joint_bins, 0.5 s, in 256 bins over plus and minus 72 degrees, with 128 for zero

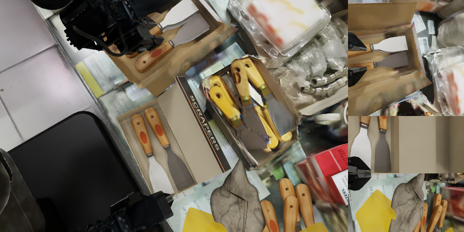R joints 43 -21 26 -130 -30 30 -46, 206 -135 54, 64 -6 -77, -10 -100 -1, 2. L joints -7 44 -36 -118 89 47 65, 366 175 99, 48 0 -88, -9 -99 -5, 28. Camera 239 -122 951, 9 14 -99, 85 -52 0

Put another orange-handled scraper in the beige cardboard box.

128 128 128 128 128 128 128 0 130 123 131 133 128 121 138 67
